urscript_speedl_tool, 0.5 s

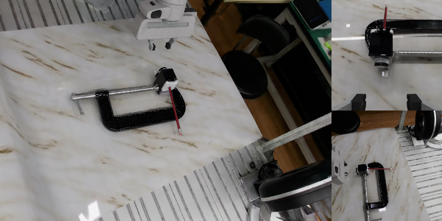R 258 658 587, 16 93 -34, -93 2 -37, 47. Camera 773, 35 82 45, 92 -39 0

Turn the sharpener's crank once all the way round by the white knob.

speedl(in_tool([-0.004, -0.004, 0.020, -0.04, 0.04, 0.00]), a=5)
rq_move(103)
